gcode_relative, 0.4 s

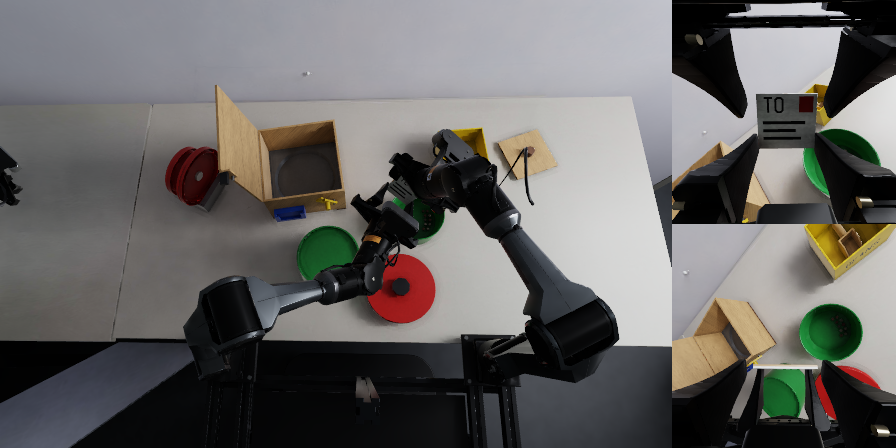R 337 -110 237, 33 27 -90, -49 -77 -41, 84. L 322 -83 202, 88 -38 -29, -48 -77 -42, 63. Camera -1 1 1031, 30 5 -95, 1 -100 -5

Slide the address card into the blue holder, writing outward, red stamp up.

T1 G91 G1 X0.4 Y-0.7 Z-0.2 A0.2 B-0.5 C-0.1 S21.3
T2 G91 G1 X-0.2 Y0.5 Z-1.0 A0.1 B0.1 C0.0 S22.0
